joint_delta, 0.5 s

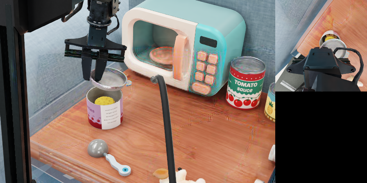R joints 24 11 7 9 74 -20, 291 159 105, -12 11 -99, 65 -75 -16, 8. Camera -163 -275 495, 66 49 -57, 60 -80 0

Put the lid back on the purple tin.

R505501521521480474492
